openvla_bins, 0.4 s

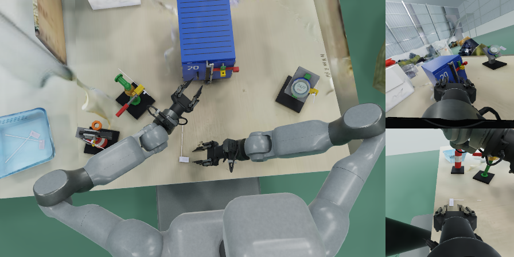R 7 110 1452, -71 18 68, 0 -97 25, 41. L 14 -167 1386, 51 -72 46, 74 65 20, 44. Camera 1492, 0 -20 -98

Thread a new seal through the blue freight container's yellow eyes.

126 132 130 128 128 126 115 128 128 128 128 128 128 127
